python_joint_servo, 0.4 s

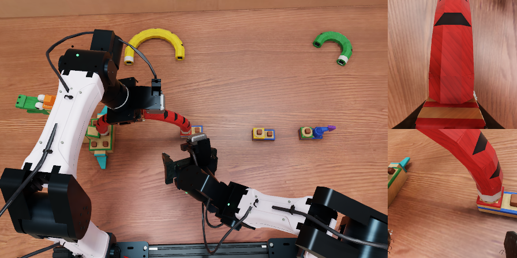R joints 63 94 32 27 26 39, 249 62 92, 74 44 -51, 32 -89 -31, 92. L joints -7 102 89 -74 15 82, 329 163 173, 3 -26 -96, -100 -1 -2, 31. Camera 19 24 908, 34 1 -94, -2 -100 -1
right.servo_j([1.091, 1.638, 0.565, 0.466, 0.461, 0.674])
right.gripper.move(0.092)
left.servo_j([-0.130, 1.774, 1.554, -1.295, 0.265, 1.423])
left.gripper.move(0.031)

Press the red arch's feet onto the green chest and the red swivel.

left.servo_j([-0.145, 1.776, 1.554, -1.306, 0.266, 1.414])
left.gripper.move(0.000)
